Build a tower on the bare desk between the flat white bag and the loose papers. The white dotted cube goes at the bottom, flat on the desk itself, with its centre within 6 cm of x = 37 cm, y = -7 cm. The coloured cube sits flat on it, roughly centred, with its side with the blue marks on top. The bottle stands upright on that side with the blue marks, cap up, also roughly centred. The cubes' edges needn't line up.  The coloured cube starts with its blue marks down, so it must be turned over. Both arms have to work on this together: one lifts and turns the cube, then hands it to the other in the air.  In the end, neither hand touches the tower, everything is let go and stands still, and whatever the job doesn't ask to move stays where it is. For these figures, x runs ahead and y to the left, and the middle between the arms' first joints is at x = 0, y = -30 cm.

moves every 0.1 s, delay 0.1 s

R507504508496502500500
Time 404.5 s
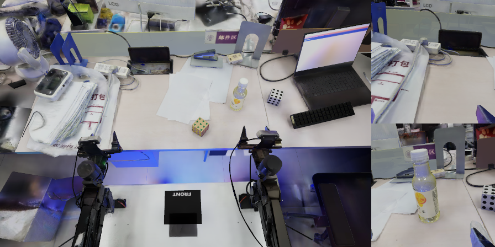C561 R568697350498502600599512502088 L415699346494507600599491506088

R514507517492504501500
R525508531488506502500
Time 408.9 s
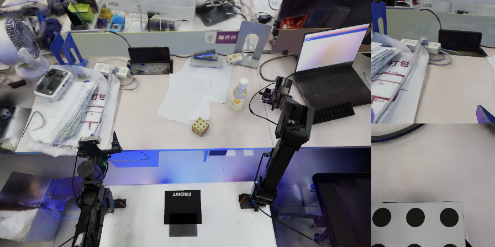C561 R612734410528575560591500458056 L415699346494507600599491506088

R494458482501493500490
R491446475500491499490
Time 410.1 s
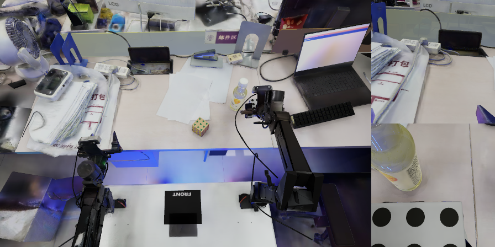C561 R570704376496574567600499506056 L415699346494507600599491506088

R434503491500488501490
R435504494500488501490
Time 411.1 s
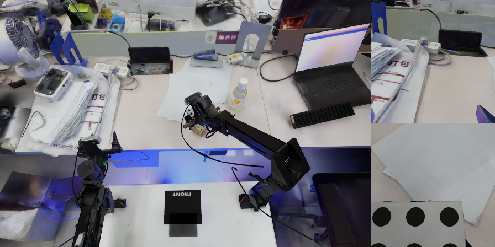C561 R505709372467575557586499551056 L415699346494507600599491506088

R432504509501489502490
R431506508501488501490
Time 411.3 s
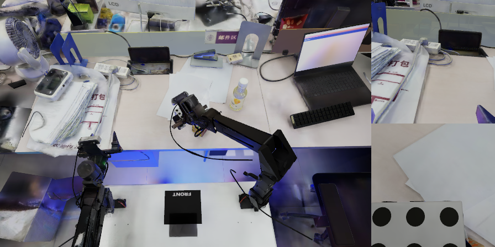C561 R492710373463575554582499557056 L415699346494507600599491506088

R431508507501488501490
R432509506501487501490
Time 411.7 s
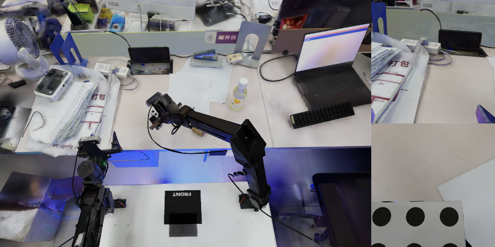C561 R465714376454574548572500569056 L415699346494507600599491506088

R442520504500488500490
R448523502500489500490
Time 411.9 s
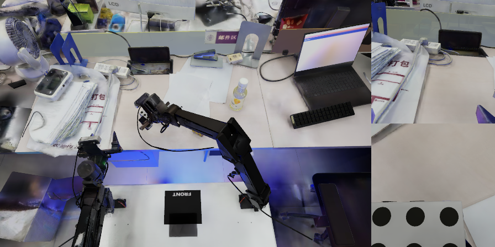C561 R453717377450574544566500575056 L415699346494507600599491506088

R462527502500492500490
R473529502500495500490
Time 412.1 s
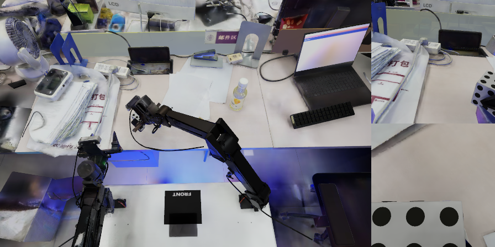C561 R444723377447575541561500579056 L415699346494507600599491506088

R485527502
R492523502
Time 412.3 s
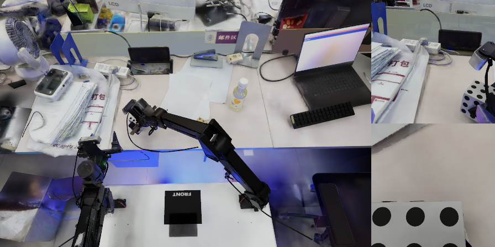C561 R440729377447576539559500581056 L415699346494507600599491506088

R495515502
R497511502
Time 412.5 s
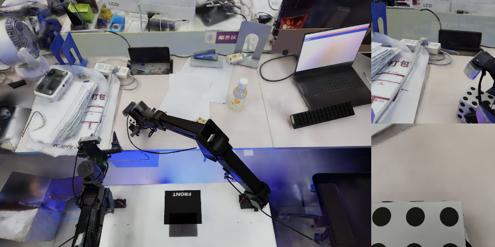C561 R439733377447575539558500581056 L415699346494507600599491506088

R498507500
R500506499
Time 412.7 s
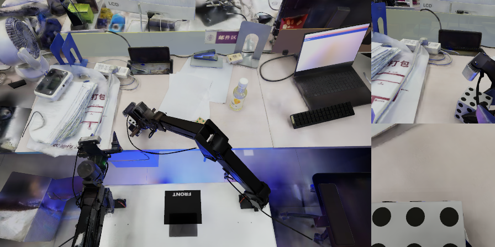C561 R438734378446574539558500581056 L415699346494507600599491506088

R501506499499499499532
R501506499499499499532
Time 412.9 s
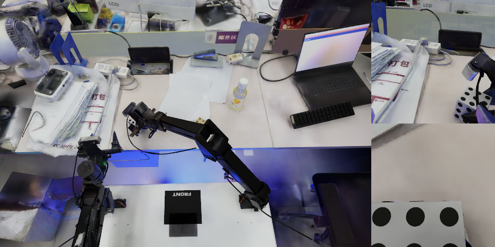C561 R438734378445574540558500581058 L415699346494507600599491506088

R501506498499500499527
R501502499499500500508
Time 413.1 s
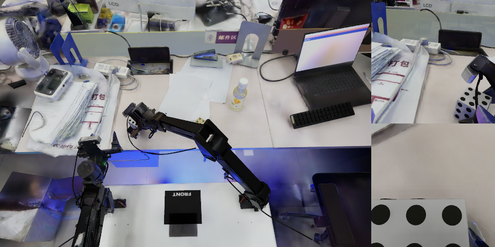C561 R438735377445574539558500582083 L415699346494507600599491506088

hold
hold
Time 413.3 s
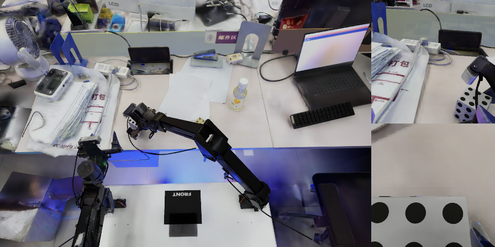C561 R438736377446575539558500582087 L415699346494507600599491506088

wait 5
R505489497
R510477494500500499500
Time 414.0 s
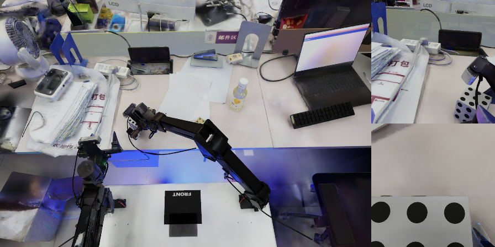C561 R439736377446575538557500582087 L415699346494507600599491506088

R526460489499501497500
R540451486498502496500
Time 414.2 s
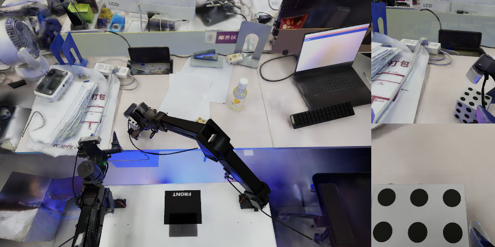C561 R441732375447576537557500582087 L415699346494507600599491506088

R557460486496503493500
R567472488494503491500
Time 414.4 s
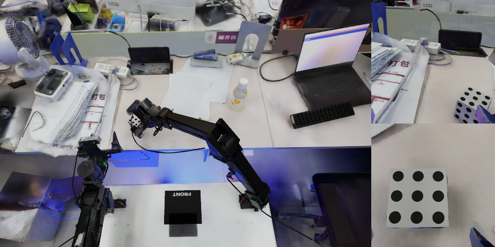C561 R449722373449578537559500581087 L415699346494507600599491506088

R573486488493503489500
R574491488492502489500
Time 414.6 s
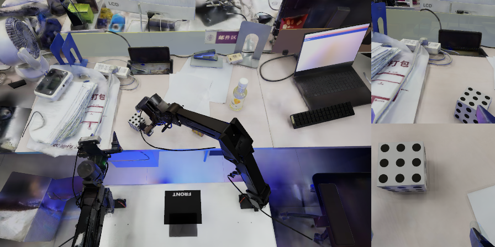C561 R462717371454582535561500579087 L415699346494507600599491506088

R573495489492502489500
R573497489492502488500
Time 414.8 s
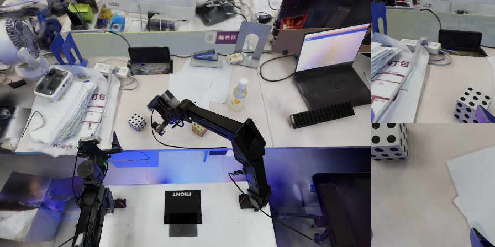C561 R477715370461586532563499578087 L415699346494507600599491506088

R574500490492502488500
R574502489492502488500
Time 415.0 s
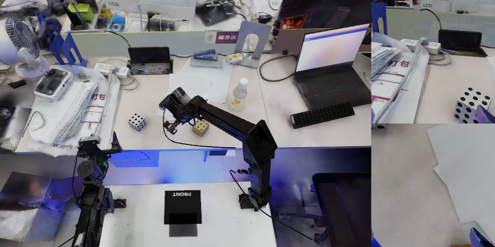C561 R490714369468590529564498577087 L415699346494507600599491506088

R567503490492501489500
R559503491493501490500
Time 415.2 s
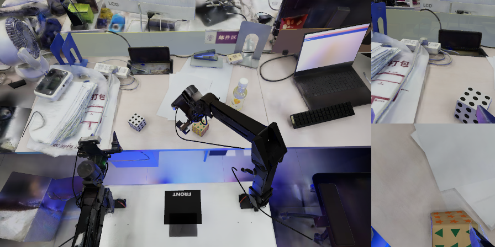C561 R504714368475593526566497575087 L415699346494507600599491506088

R541502492495500493500
R528502493496499495500
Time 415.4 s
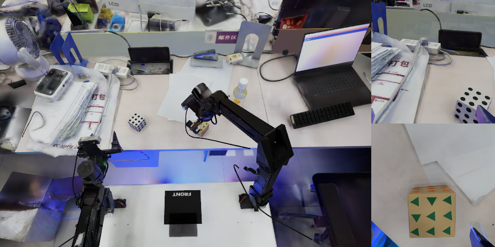C561 R515714367480595523567496574087 L415699346494507600599491506088

R514501496498499497500
R506501497
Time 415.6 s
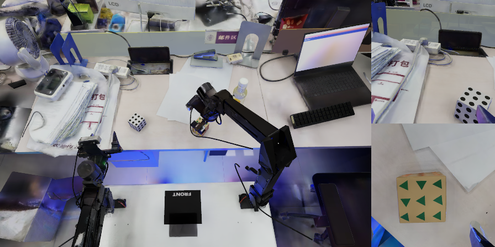C561 R519714366482596521567496574087 L415699346494507600599491506088

R502500498
R501501498
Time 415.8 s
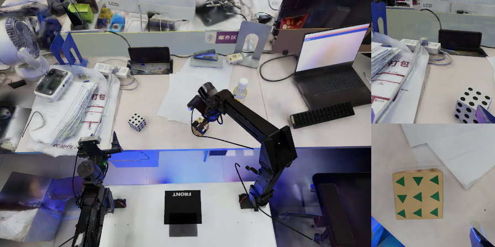C561 R520714366483596521567496574087 L415699346494507600599491506088

R501501498
R501501498
R501500498
hold
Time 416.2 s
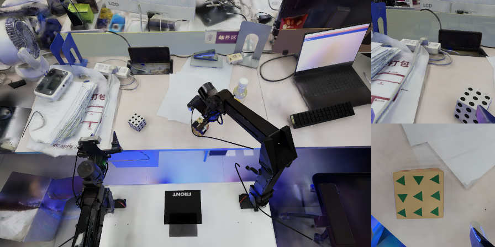C561 R520714366483596520567496575087 L415699346494507600599491506088

hold
hold
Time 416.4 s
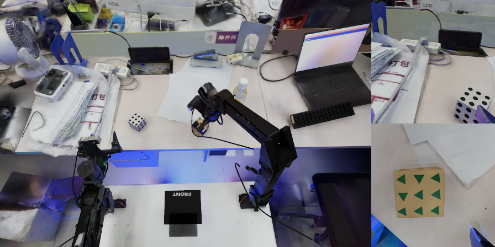C561 R520714366483597520566496575087 L415699346494507600599491506088

hold
R496509502498499501500
R492517504497499502500
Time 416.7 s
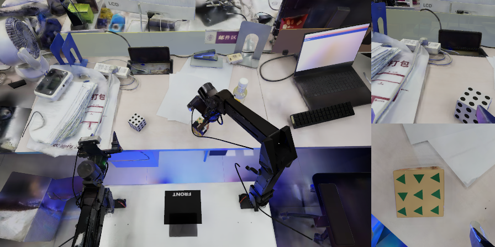C561 R520715366483597520566496575087 L415699346494507600599491506088

R488531507496499503500
R486538509496500504500
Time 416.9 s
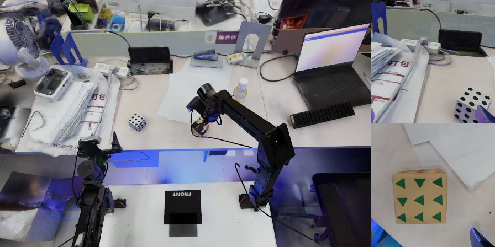C561 R519718367483597518566498575087 L415699346494507600599491506088

R487536508498500503500
R489530507
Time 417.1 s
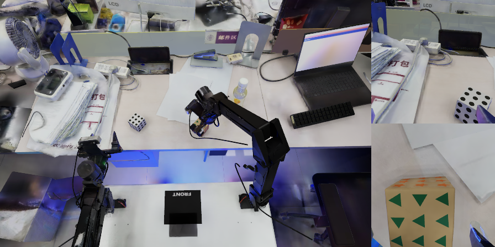C561 R517726368482597515565501576087 L415699346494507600599491506088

R492520506
R494515505
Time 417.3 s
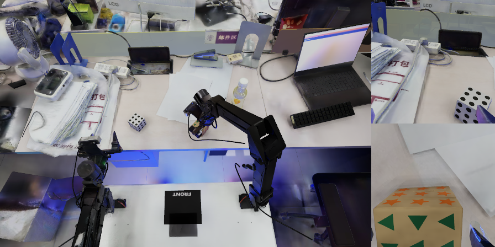C561 R515731368481597515565501576087 L415699346494507600599491506088

R496508503500501502460
R497504501499501501460
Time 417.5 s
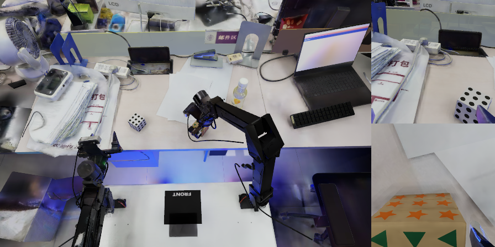C561 R515733369481597515565501576080 L415699346494507600599491506088

R498502500499501501460
R498501500499501501460
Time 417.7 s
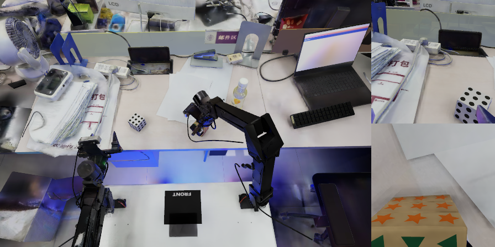C561 R514733369481597515565501576057 L415699346494507600599491506088

R498501500499500501460
R498502500499500501460
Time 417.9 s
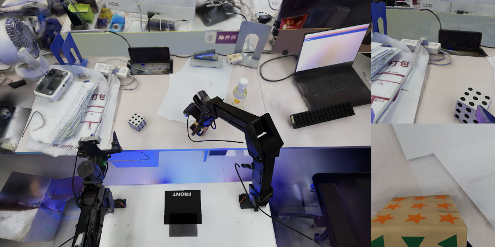C561 R514733369481597515565501576057 L415699346494507600599491506088

R498501500
hold
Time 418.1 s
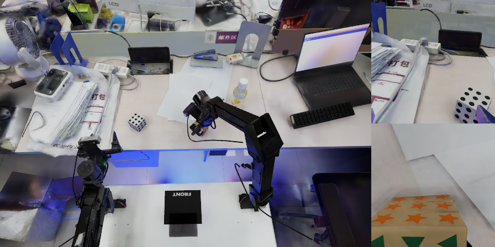C561 R514733369481597515565501576057 L415699346494507600599491506088

hold
hold
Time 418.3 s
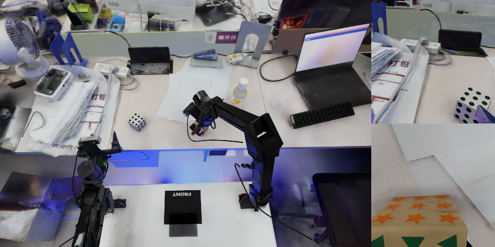C561 R514733369481597515565501576057 L415699346494507600599491506088

R499490500501499505490 L505499502498503496500
R499480500503497509490 L510498503496505493500
R495461500508493517490 L519492506493511486500
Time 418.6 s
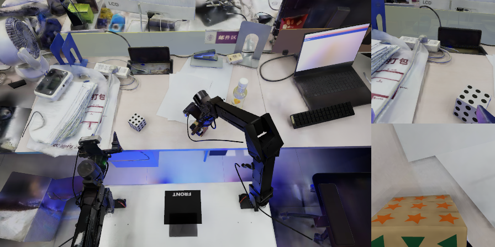C561 R514732369477596514565504576057 L416700346496510599599489505088

R492447504513491522490 L526489508490514480500
R485445505515489527490 L531490510488517476500
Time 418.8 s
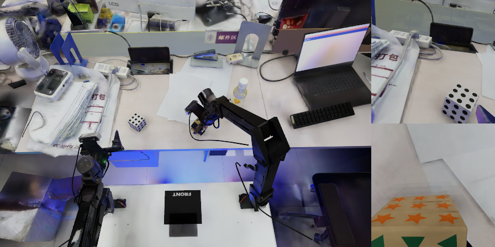C561 R513725368466592517562509578057 L419698348503515599598480500088

R480450504515488528490 L532491510487518475500
R475455504515488529490 L533490509487518475500
